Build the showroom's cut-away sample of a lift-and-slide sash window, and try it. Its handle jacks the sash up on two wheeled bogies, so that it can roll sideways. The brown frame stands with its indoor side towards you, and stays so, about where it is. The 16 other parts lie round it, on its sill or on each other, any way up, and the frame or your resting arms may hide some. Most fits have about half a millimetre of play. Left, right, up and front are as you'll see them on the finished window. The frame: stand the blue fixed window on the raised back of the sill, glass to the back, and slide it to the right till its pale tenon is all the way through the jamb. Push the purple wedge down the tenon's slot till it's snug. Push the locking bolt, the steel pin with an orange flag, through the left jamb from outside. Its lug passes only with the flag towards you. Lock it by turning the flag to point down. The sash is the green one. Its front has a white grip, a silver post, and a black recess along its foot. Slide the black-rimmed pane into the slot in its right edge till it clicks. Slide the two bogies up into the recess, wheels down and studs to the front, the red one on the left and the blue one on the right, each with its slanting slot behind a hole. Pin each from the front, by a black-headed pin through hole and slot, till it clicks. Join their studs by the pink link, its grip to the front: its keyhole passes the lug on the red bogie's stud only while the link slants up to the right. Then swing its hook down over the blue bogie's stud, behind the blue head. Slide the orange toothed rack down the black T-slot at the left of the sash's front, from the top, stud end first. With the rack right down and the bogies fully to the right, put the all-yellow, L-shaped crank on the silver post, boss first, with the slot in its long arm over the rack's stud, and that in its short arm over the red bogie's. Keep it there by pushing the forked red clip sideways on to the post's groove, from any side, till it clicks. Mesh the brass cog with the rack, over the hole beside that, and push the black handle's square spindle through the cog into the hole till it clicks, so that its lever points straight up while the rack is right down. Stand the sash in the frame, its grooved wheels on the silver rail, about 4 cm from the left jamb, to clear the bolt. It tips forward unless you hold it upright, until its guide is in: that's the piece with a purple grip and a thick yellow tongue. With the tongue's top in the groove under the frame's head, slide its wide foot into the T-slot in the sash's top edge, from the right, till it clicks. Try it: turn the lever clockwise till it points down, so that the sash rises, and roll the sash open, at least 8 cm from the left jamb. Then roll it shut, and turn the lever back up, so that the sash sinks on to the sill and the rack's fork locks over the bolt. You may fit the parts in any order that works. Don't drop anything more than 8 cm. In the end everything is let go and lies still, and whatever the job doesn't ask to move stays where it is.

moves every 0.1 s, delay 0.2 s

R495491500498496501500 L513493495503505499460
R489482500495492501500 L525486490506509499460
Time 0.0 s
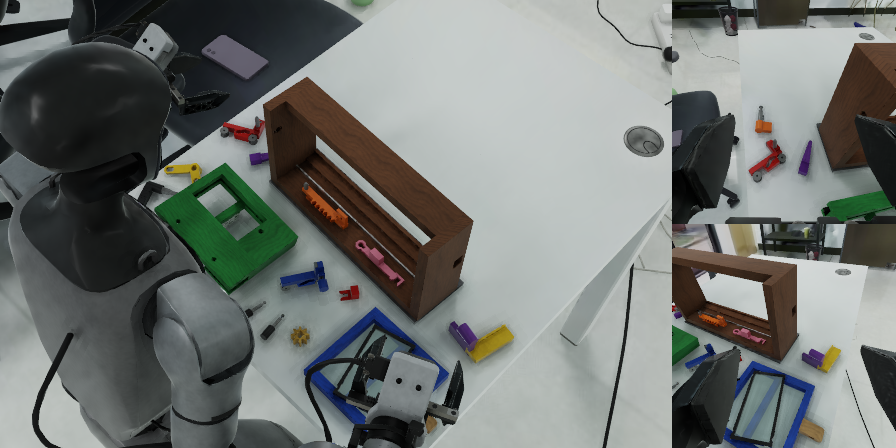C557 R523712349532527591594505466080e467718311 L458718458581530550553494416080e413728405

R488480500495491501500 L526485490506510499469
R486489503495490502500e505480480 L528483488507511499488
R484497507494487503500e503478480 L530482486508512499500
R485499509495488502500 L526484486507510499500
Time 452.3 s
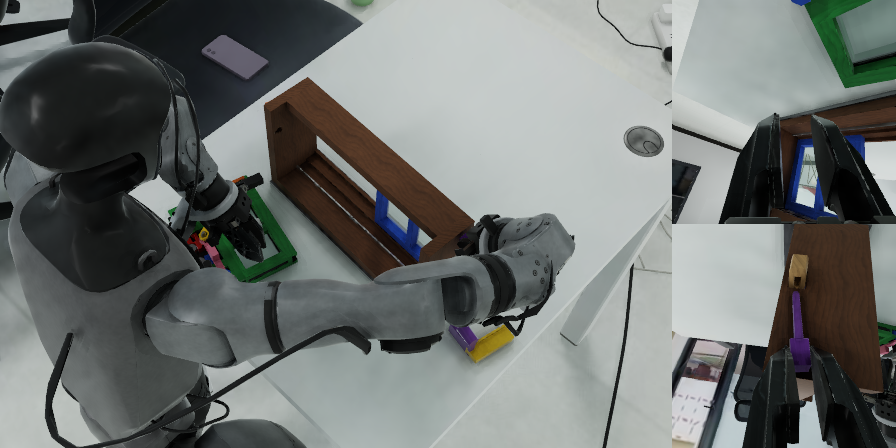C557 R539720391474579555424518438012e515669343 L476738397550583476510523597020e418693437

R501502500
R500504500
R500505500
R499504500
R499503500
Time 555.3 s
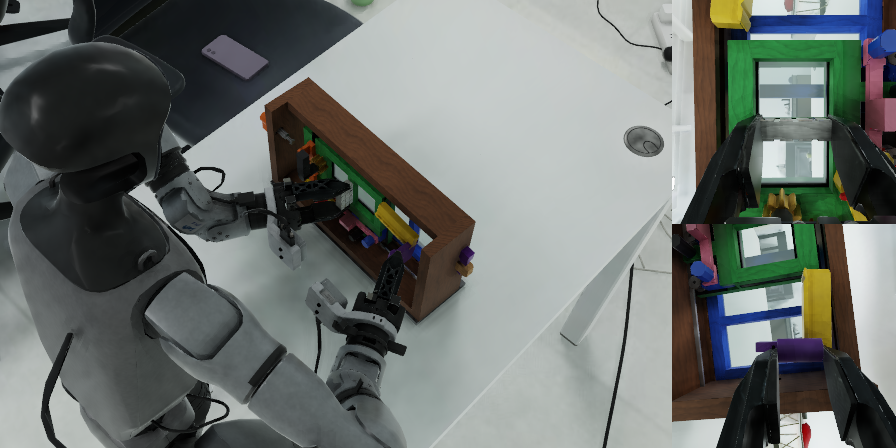C557 R519729389533505594515401500028e505692315 L505734419598499518501600501042e431707430

R499502499
hold
hold
hold
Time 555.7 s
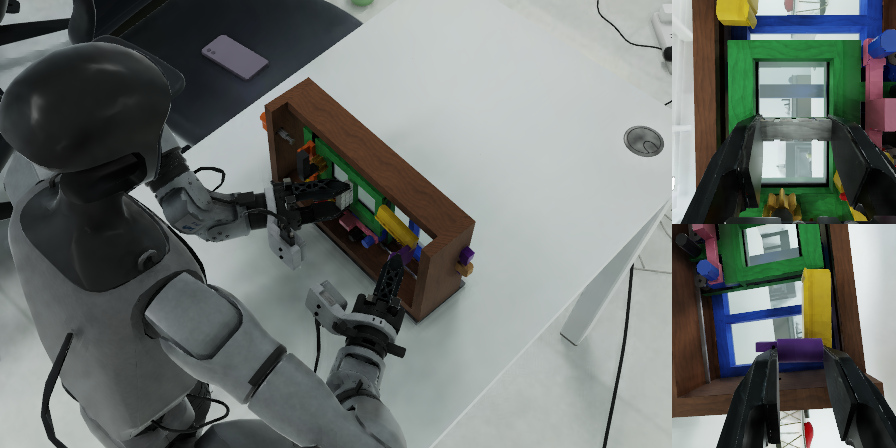C557 R519729389533506594516401501028e505692315 L505734419598499518501600501042e431707430

hold
R502499503
R506499506
R505498506
R506497506
R506496507
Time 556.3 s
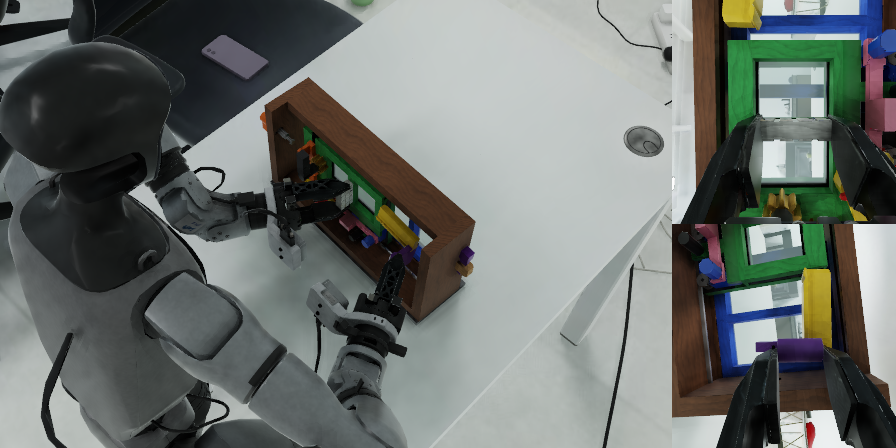C557 R520730389533508594517401502028e506692315 L505734419598499518501600501042e431707430

R507496508502501499490
R505496506
R505496505
R506495505
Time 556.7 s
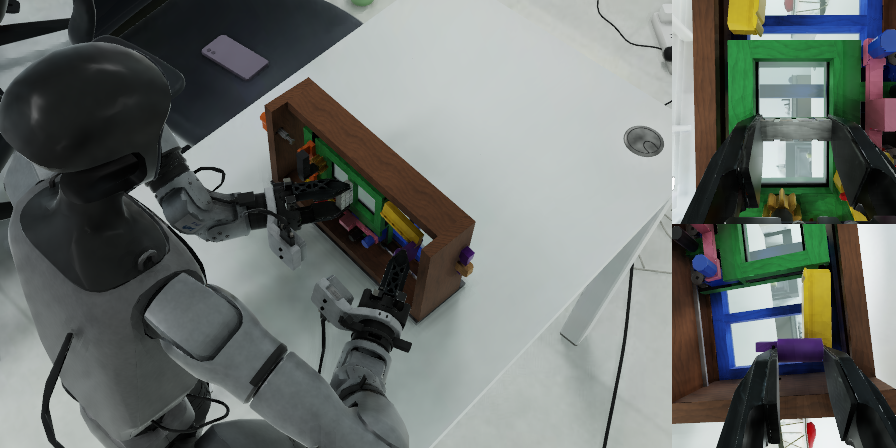C557 R521730391533508594517402502028e506693316 L505734419598499518501600501042e431707430

R507495507
R506495507
R505495506
R503496504
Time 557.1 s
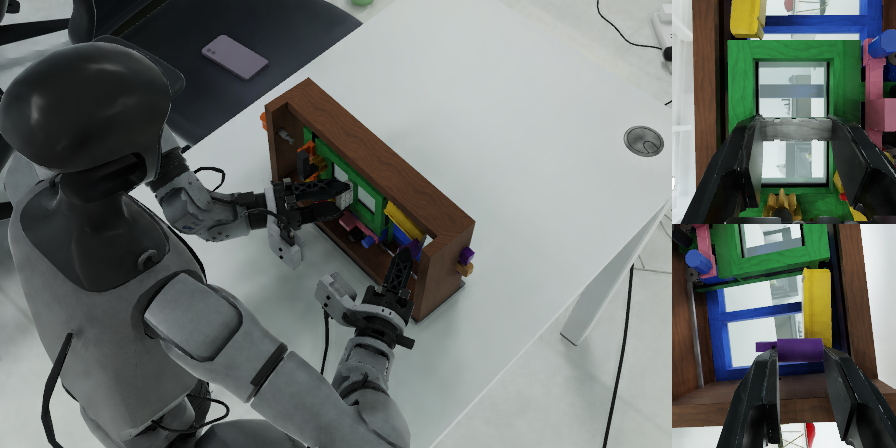C557 R523730392534508594517401502028e506693317 L505734419598499518501600501042e431707430

R502496503
R502496503
R503496503
R502496502
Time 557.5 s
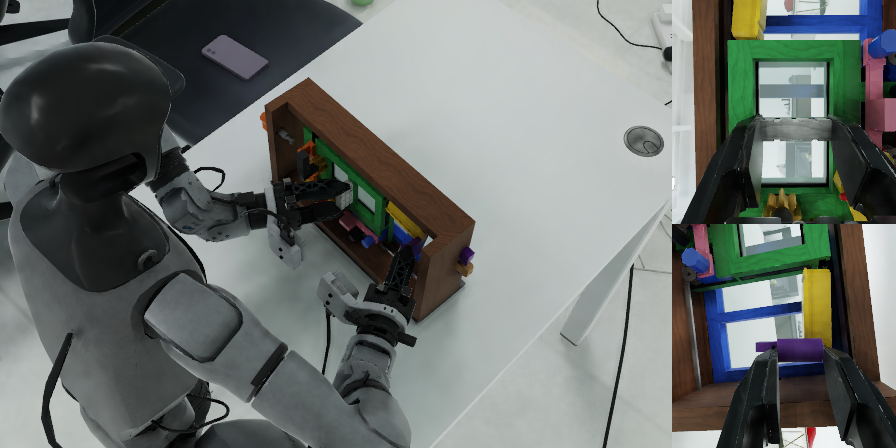C557 R523730392534508594517401502028e506693317 L505734419598499518501600501042e431707430

R501498501
hold
hold
hold
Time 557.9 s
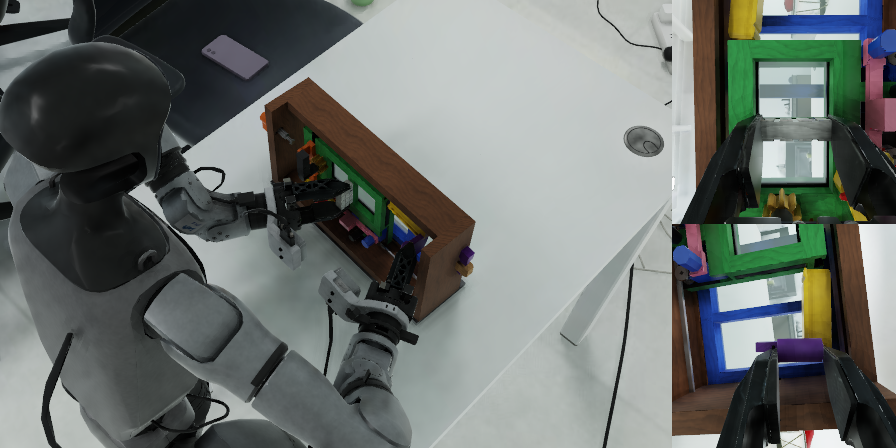C557 R524729393534506594516401501028e507693317 L505734419598499518501600501042e431707430

R500497501
R501494501501498500490
R501494500
R501497499
R500498499
hold
R500498498
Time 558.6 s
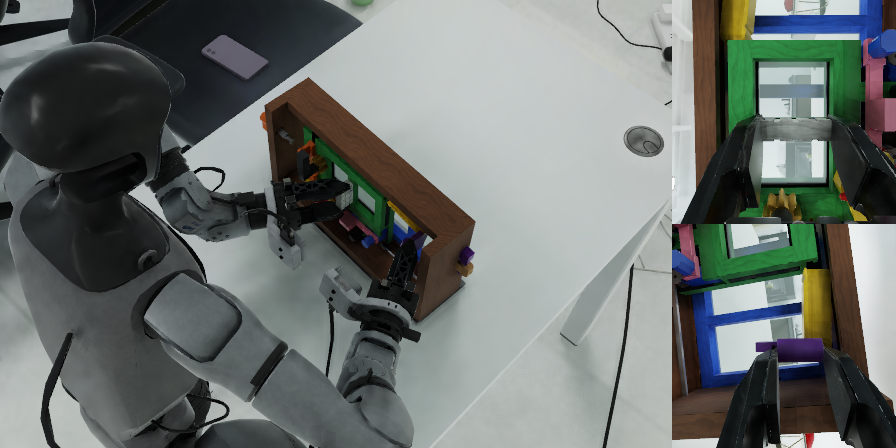C557 R524728393532506594517401500028e507692317 L505734419598499518501600501042e431707430

R499498498
R499498498
R499498498
R499498498
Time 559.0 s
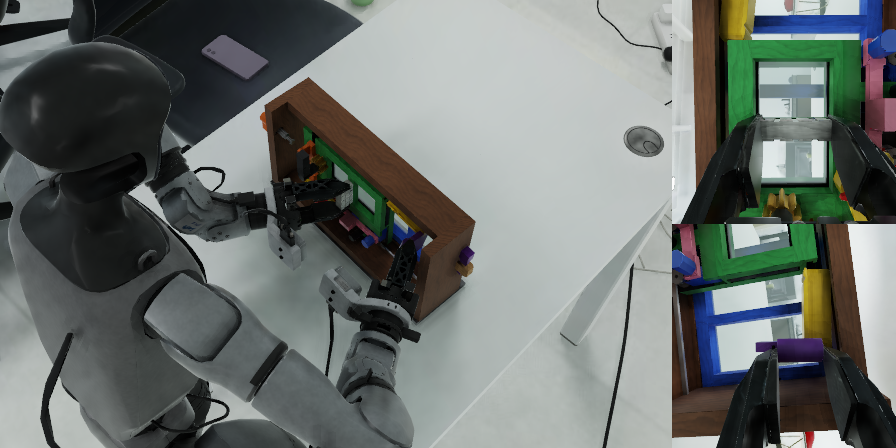C557 R523727393532506594517401501028e507692317 L505734419598499518501600501042e431707430

R499499498
R499501497
R498501497
R499500498
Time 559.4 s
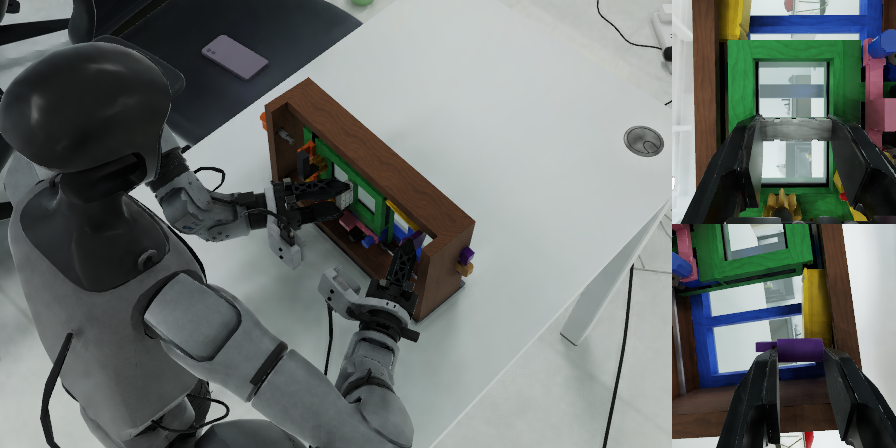C557 R523727393532505594516401500028e507692317 L505734419598499518501600501042e431707430

R500500499
R501500499
R501499500
hold
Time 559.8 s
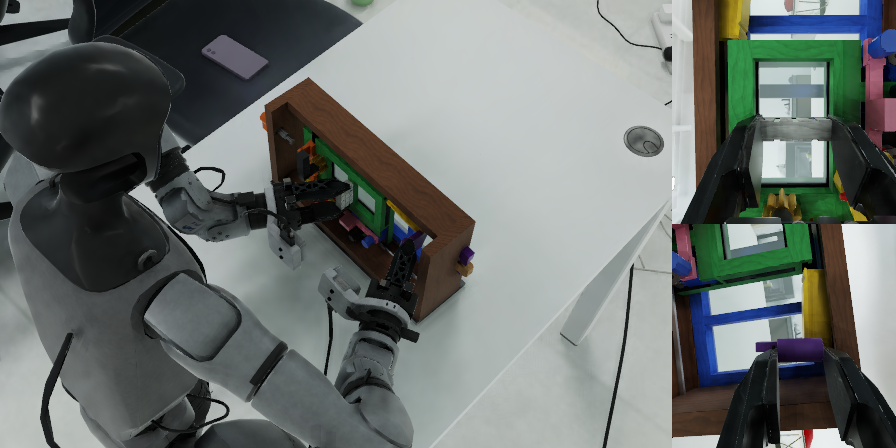C557 R523727393533505594516401500028e507691317 L505734419598499518501600501042e431707430

hold
hold
hold
hold
hold
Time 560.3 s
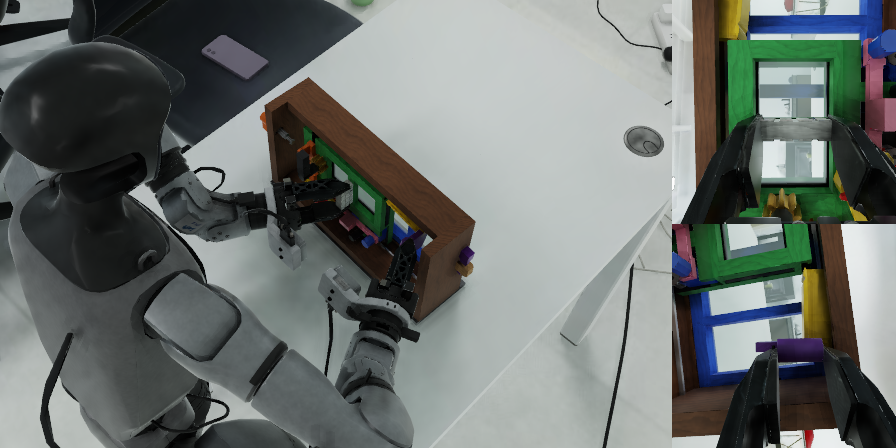C557 R523727393532506594517401500028e507691317 L505734419598499518501600501042e431707430

R501498500499499499490
R502497500498498498490
R503497500498498496490
R503497500498499495490
R503497500498501494490
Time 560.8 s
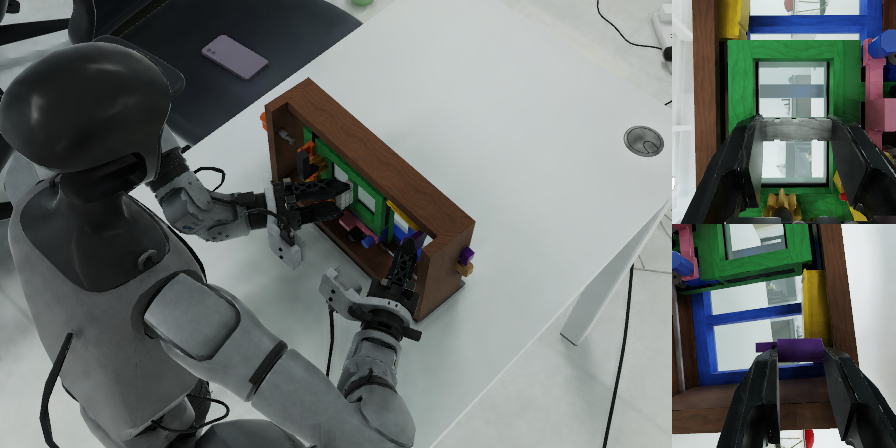C557 R523726393531507595516401502028e507690317 L505734419598499518501600501042e431707430

R502497500499502494490
R502497500500503494490
R502497500500503495490
R501497499500504495490
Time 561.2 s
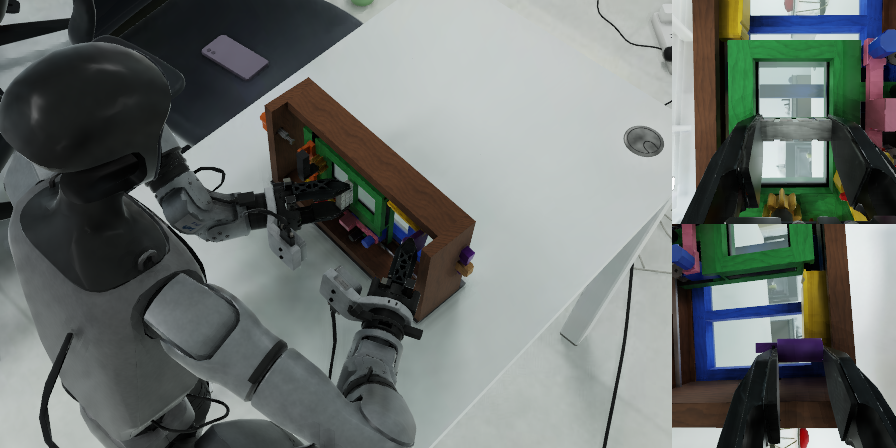C557 R524726393531509595512401505028e507689316 L505734419598499518501600501042e431707430

R501498499500503495490
R500499499500503496490
R499500499501503497490
R500501500502501497490
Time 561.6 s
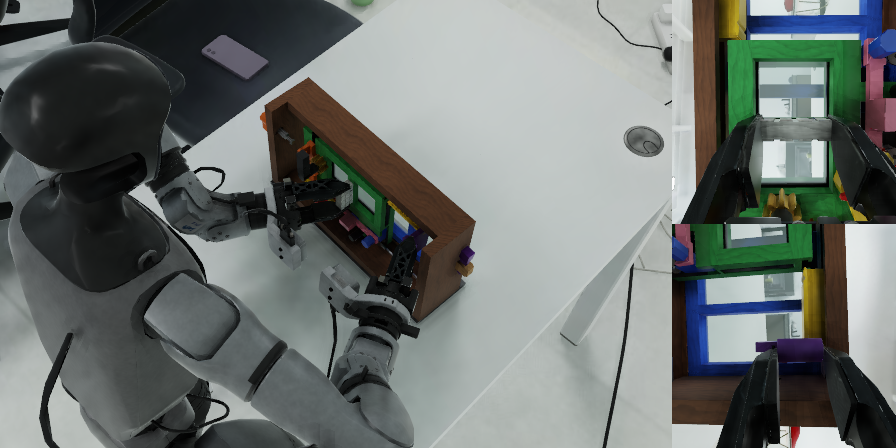C557 R524725393535508593508400505028e507690316 L505734419598499518501600501042e431707430

R501501500502499497490
R501501500503498496490
R501502500502498496490
R501502501502498496490
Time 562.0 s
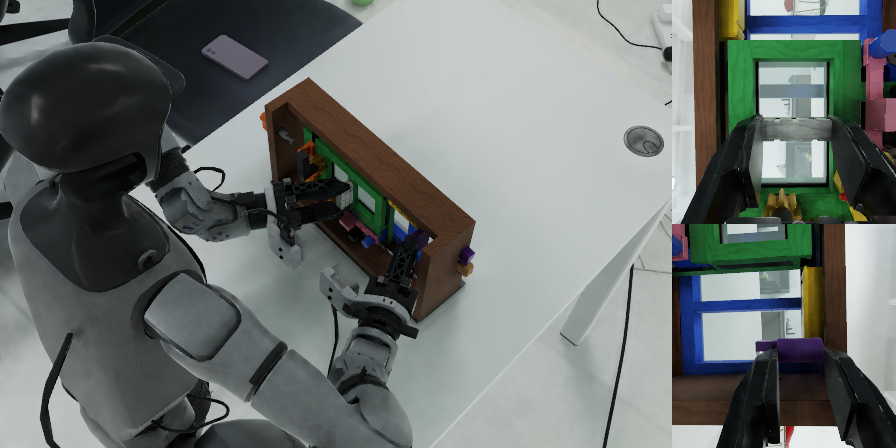C557 R524725393536505593505400503028e507691317 L505734419598499518501600501042e431707430

R501502500501499497490
hold
hold
hold
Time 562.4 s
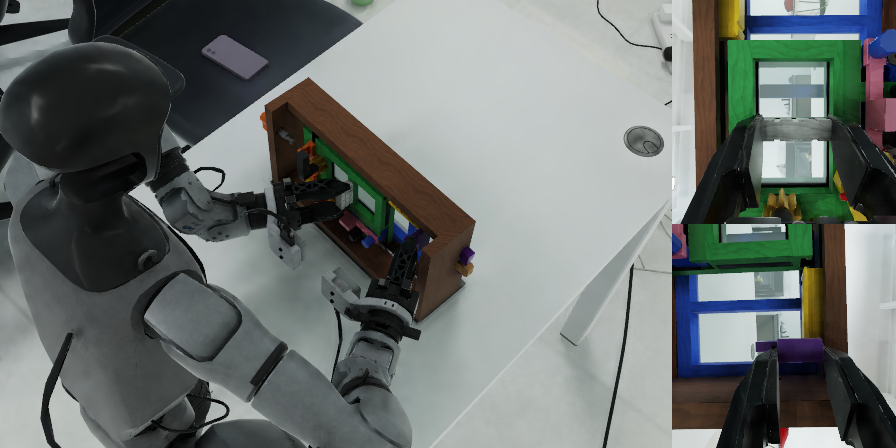C557 R524725393535502594503400501028e507692317 L505734419598499518501600501042e431707430

hold
hold
hold
hold
hold
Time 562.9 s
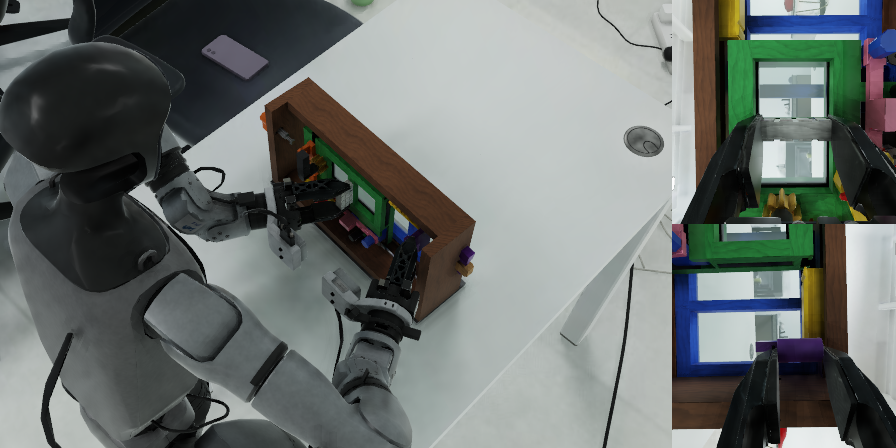C557 R524725393535501594501400501028e507692317 L505734419598499518501600501042e431707430

R499501501500501500504
hold
hold
hold
hold
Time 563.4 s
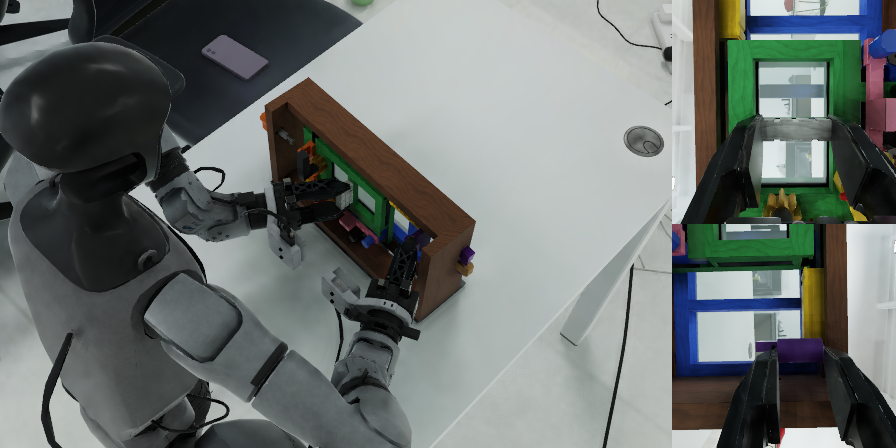C557 R524725393535501594501400501028e507693317 L505734419598499518501600501042e431707430

hold
hold
hold
hold
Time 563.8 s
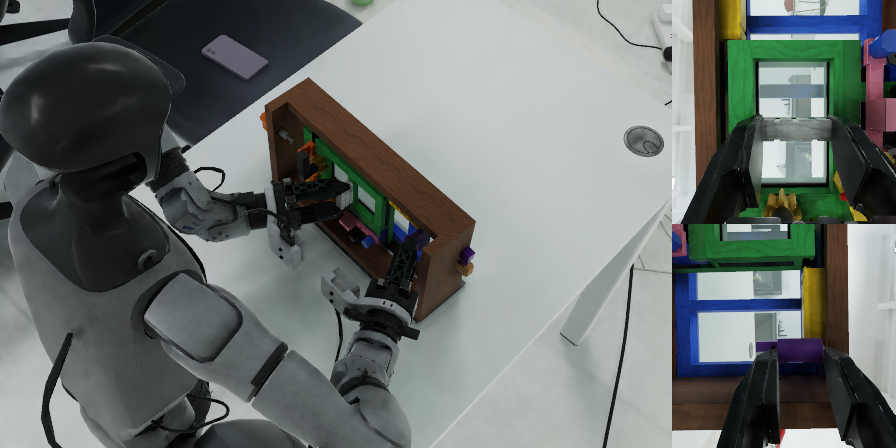C557 R524726393535501593501400501028e507693317 L505734419598499518501600501042e431707430

hold
R499499501
R498500502
R497500503500501500500
R497499504
R497498504
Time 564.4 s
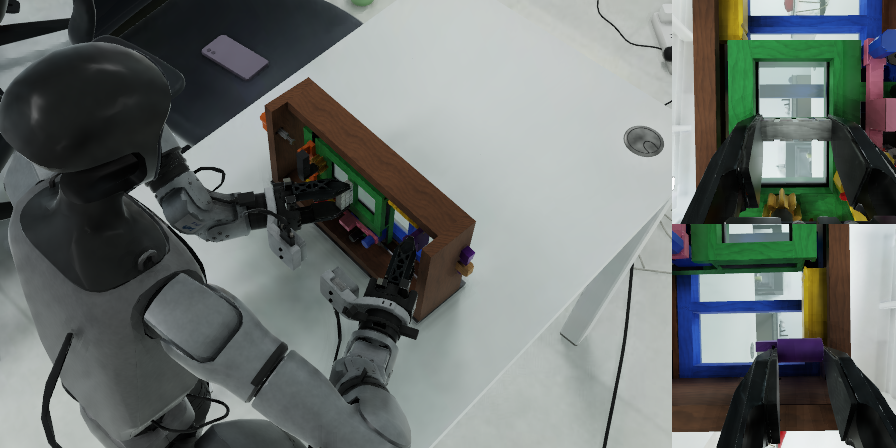C557 R524726393536502593501400501028e507693317 L505734419598499518501600501042e431707430

R497498504
R496498504501501500500
R495498505
R495498504
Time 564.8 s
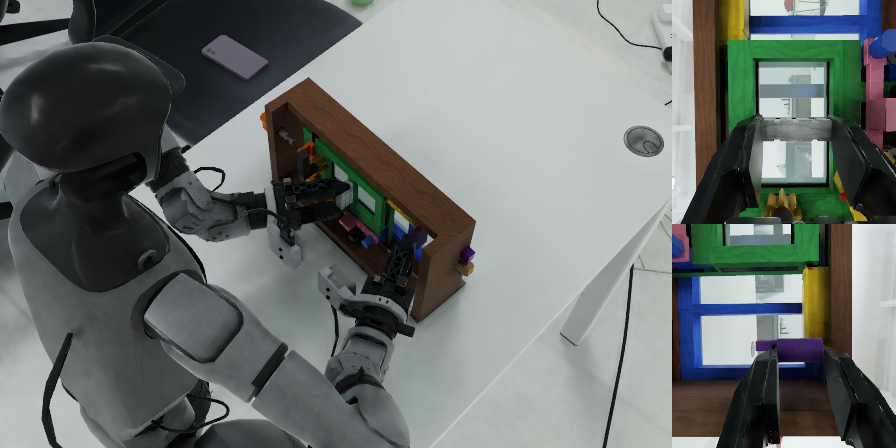C557 R524726394537502593501400502028e506694318 L505734419598499518501600501042e431707430

R495498504
R495497504
R495498504
R495498504
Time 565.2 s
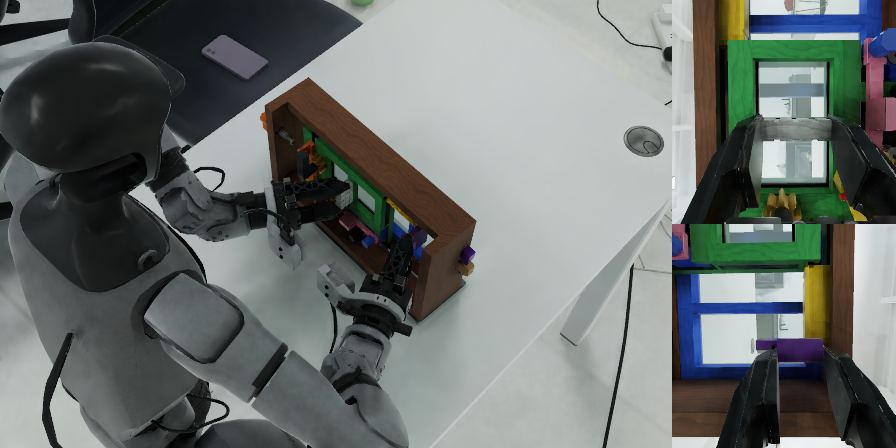C557 R524726394539502592501400502028e506695318 L505734419598499518501600501042e431707430

R495498504
R495498503
R495498503
R495498504
R495497504
R495498503
R495498503
R495497504
R495498503
R495498503
R497498502
R498498501501499500500
R499498500
R500497500
R501498499500501500500
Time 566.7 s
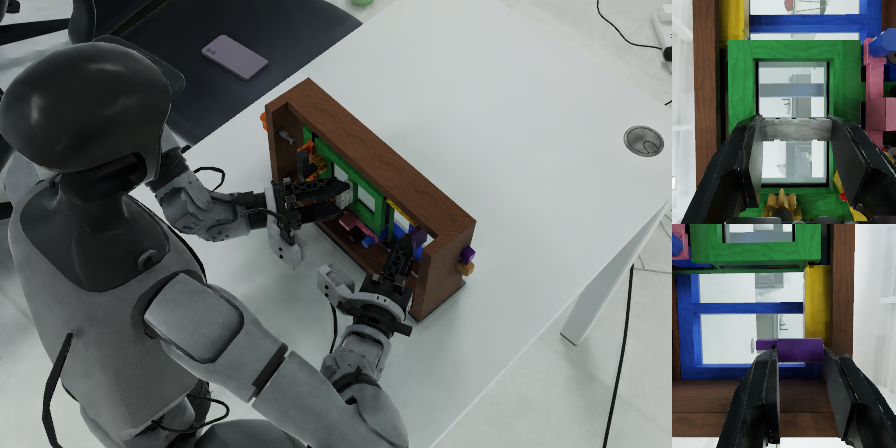C557 R524726394539502592501400502028e506695318 L505734419598499518501600501042e431707430

R501498498
R502498497
R504498496500502500500
R503498496
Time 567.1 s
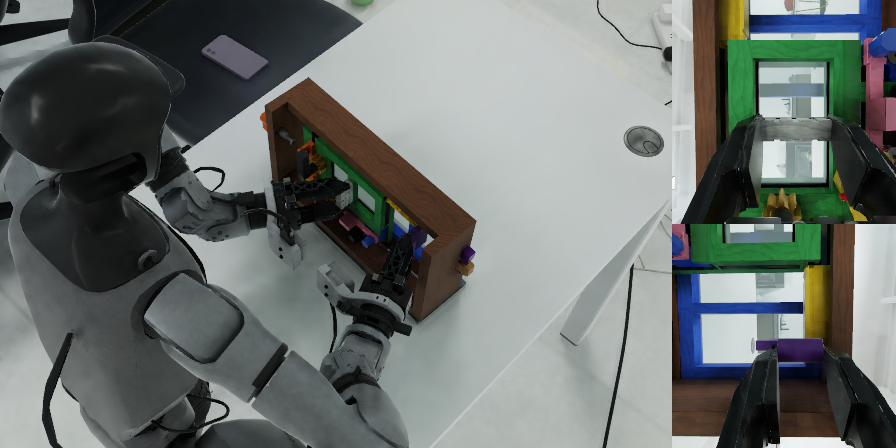C557 R523726394540503592501400503028e506695318 L505734419598499518501600501042e431707430

R503499497
R503500497
R503500497
R503500497
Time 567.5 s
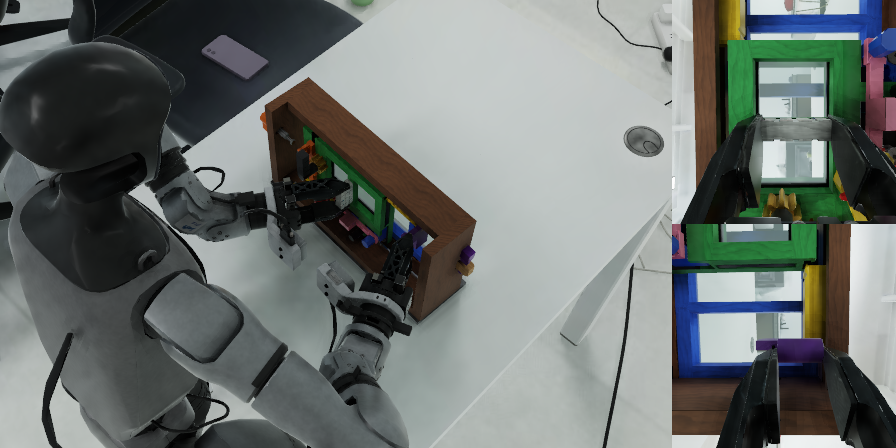C557 R524725394540503592501400502028e506694318 L505734419598499518501600501042e431707430

R502500498
hold
hold
hold
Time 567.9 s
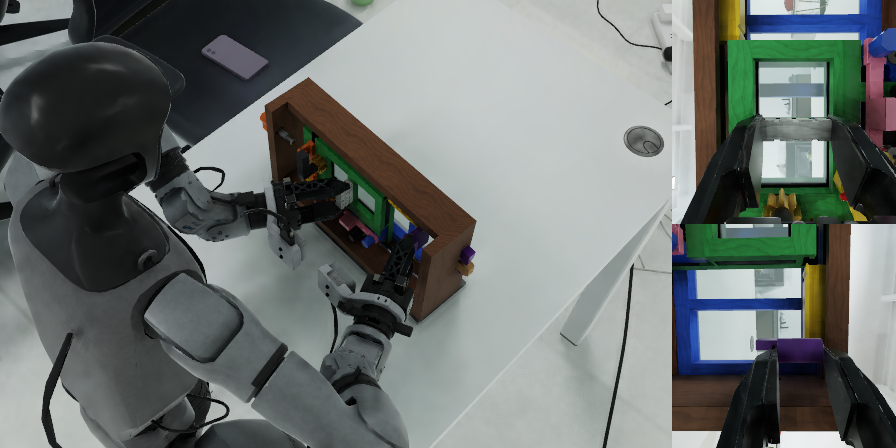C557 R524725393541503591501400502028e506694317 L505734419598499518501600501042e431707430

R499500501
R498500502
R497501503
R496501504
R495501504500500501500
R495501505
R495501505
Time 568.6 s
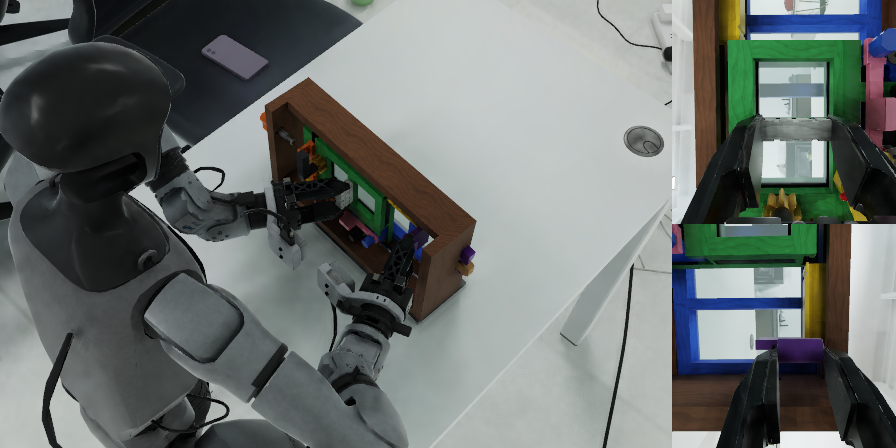C557 R524725394542502591501400502028e506695318 L505734419598499518501600501042e431707430

R495500505
R495500505
R496500504
R496500504
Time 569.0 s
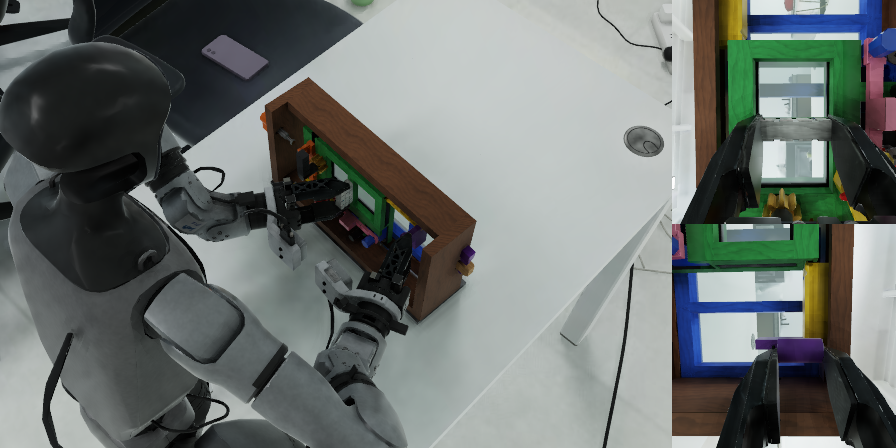C557 R523726394543503590501400502028e506696318 L505734419598499518501600501042e431707430

R496500504
R496500504
R496500504
R496500504
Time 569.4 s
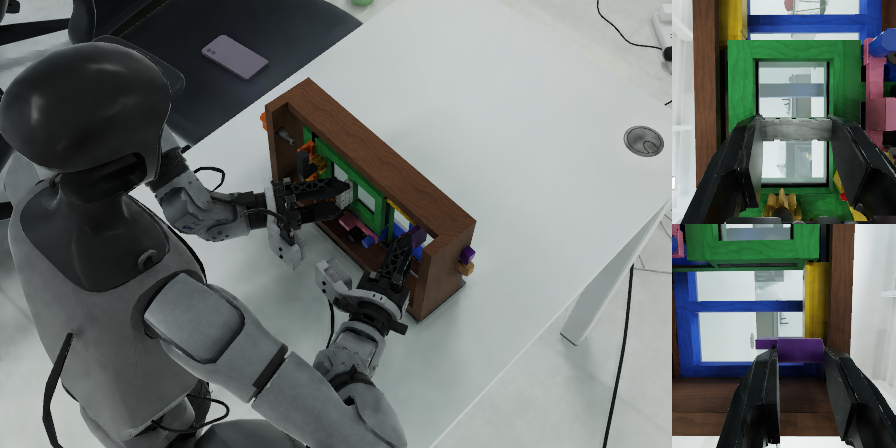C557 R523726394543503590501400502028e506696318 L505734419598499518501600501042e431707430

R496500504
R496500504
R496500504
R496500504
R496500504
R496500504
R496500504
R496500503
R497500502501499501500
R498500502500500501500
R499500501
R500500500
R501500499
R502500498500501500500
R503501497
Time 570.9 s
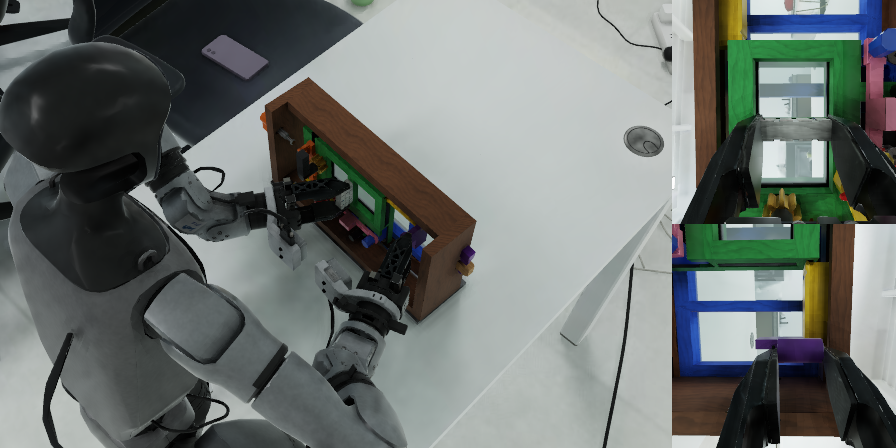C557 R523726394543503590501400503028e506696318 L505734419598499518501600501042e431707430

R504501496
R503500497
R502500498
R502500499
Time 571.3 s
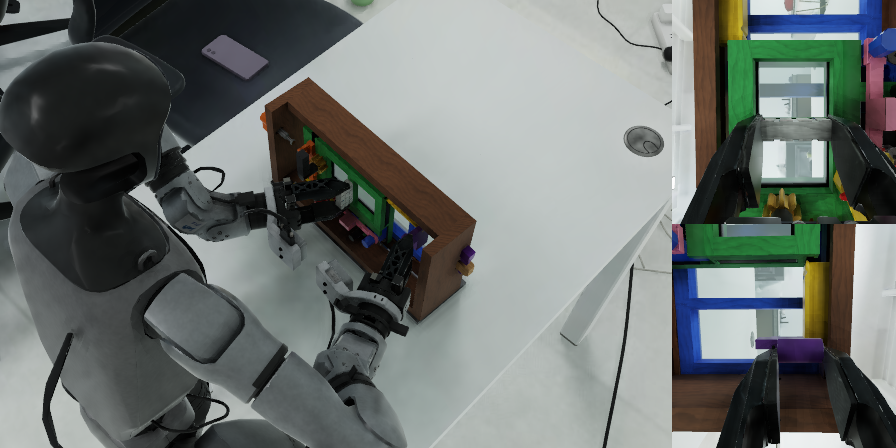C557 R524726394544503590501400503028e506696318 L505734419598499518501600501042e431707430

R501500499
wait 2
R500500500
R499500501
R498500502
R497500503
R496500504
R495500505500500500500
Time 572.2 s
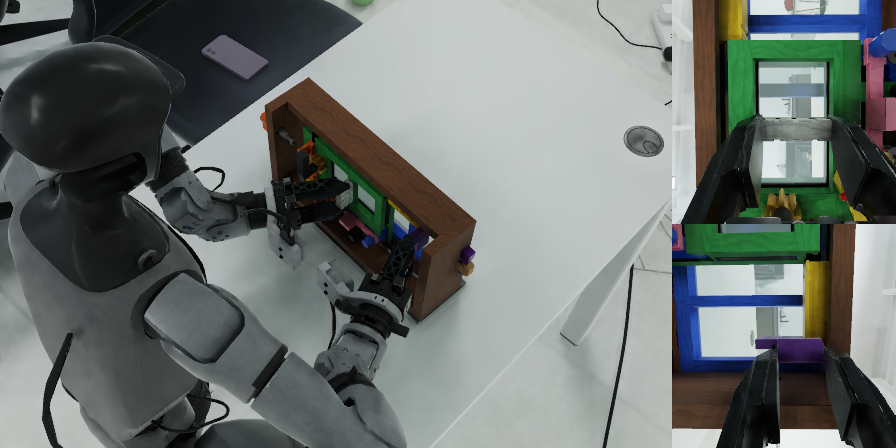C557 R524726393544503590501400502028e506696318 L505734419598499518501600501042e431707430

R494500506
R494499506
R495499505
R496499505
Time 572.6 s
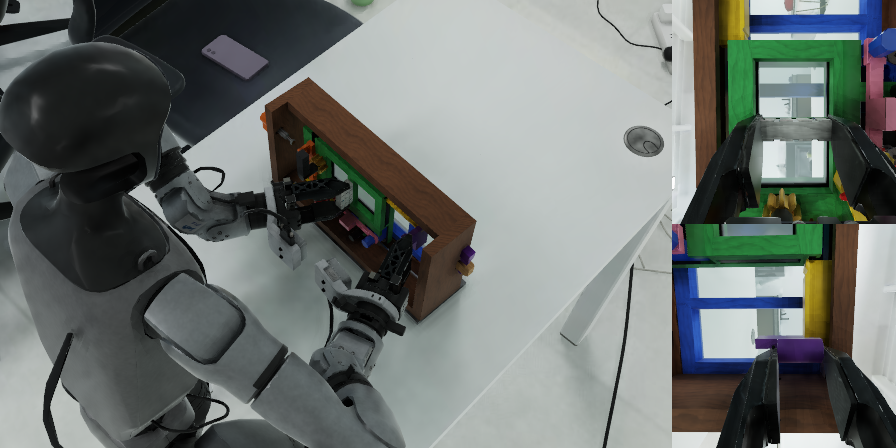C557 R524726394546503589501400503028e506697318 L505734419598499518501600501042e431707430

R496499505
R496499504
R496499504
R496499504
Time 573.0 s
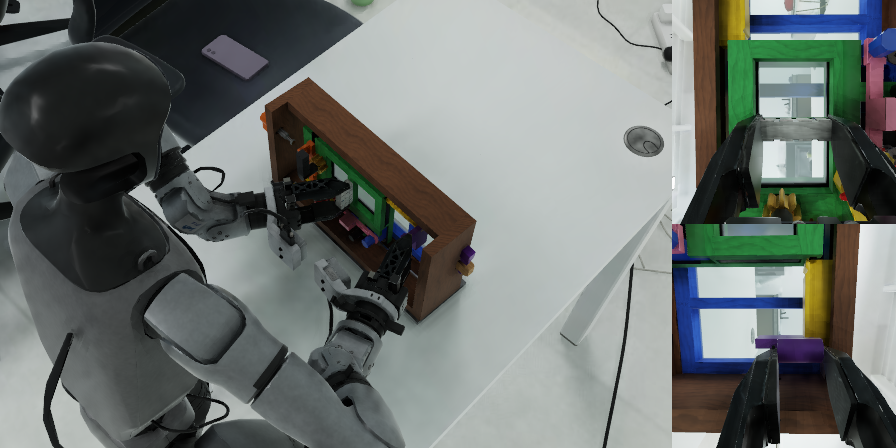C557 R524726394546503589501400503028e506697318 L505734419598499518501600501042e431707430

R496499504
R496499504
R496499504
R496499504
R496499504
R496499504
R496499504
R496499504
R496499504
R496499504
R496499504 L501500500499500501490
R496499504
R496499504
R496499504
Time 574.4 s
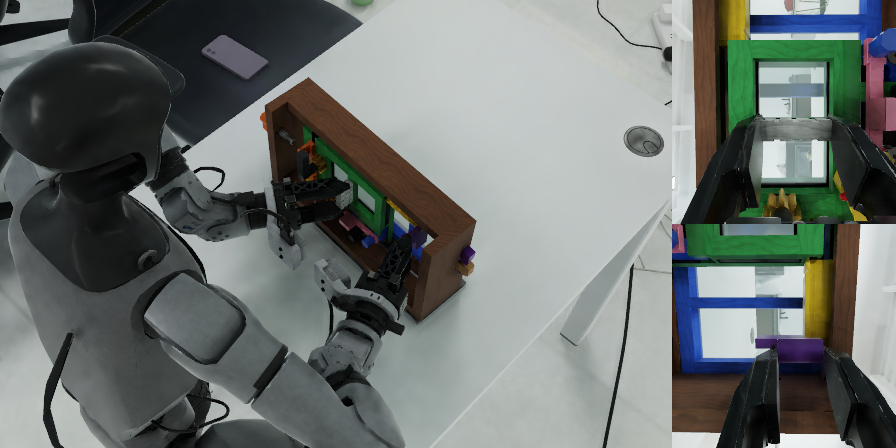C557 R524726394546503589500400503028e506697318 L505734419598499518501600501042e431706430

R496499504
R496499504
R496499504
R496499504
R496499504
R496499504
R496499504
R496499504
R496499504
R496499504
R496499504
R496499504
R497499503
R498499502501499501500
R499498501
R500498500
R501498499500500501500
